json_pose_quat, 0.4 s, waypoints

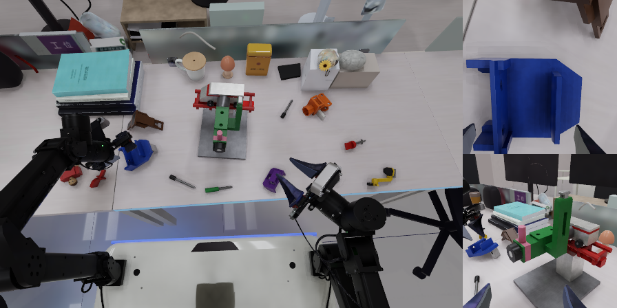R 218 -178 248, 70 72 0, 72 -70 -4, 53. L 351 290 82, 38 -25 -89, 35 -85 39, 72. Camera 32 -29 793, 39 -3 -92, -4 -100 1
{"right": {"position": [0.218, -0.178, 0.248], "rotation": [0.289, -0.656, -0.262, -0.647], "gripper": 0.053}, "left": {"position": [0.351, 0.290, 0.082], "rotation": [0.169, 0.949, 0.211, 0.163], "gripper": 0.072}}

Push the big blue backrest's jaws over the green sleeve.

{"right": {"rotation": [0.289, -0.656, -0.261, -0.647], "gripper": 0.054}, "left": {"position": [0.365, 0.283, 0.052], "rotation": [0.164, 0.949, 0.214, 0.166]}}
